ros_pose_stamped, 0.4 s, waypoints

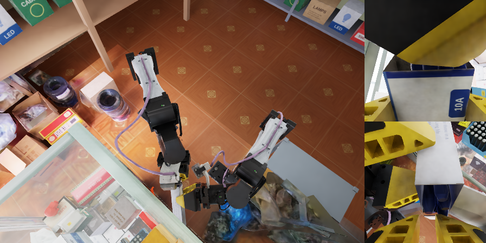R 172 78 269, 30 54 -78, 68 -70 -22, 14. L 210 122 265, 69 -70 -19, -36 -11 -92, 58. Camera 255 164 983, -30 -27 -91, -66 75 0
right_pose: {position: {x: 0.1723, y: 0.0777, z: 0.2692}, orientation: {x: -0.887, y: -0.323, z: -0.249, w: 0.214}}
right_gripper: {position: 0.0144}
left_pose: {position: {x: 0.2104, y: 0.1216, z: 0.2649}, orientation: {x: -0.411, y: 0.651, z: -0.623, w: 0.137}}
left_gripper: {position: 0.0580}

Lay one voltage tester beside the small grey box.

right_pose: {position: {x: 0.1710, y: 0.0623, z: 0.2627}, orientation: {x: -0.889, y: -0.324, z: -0.254, w: 0.200}}
right_gripper: {position: 0.0136}
left_gripper: {position: 0.0545}
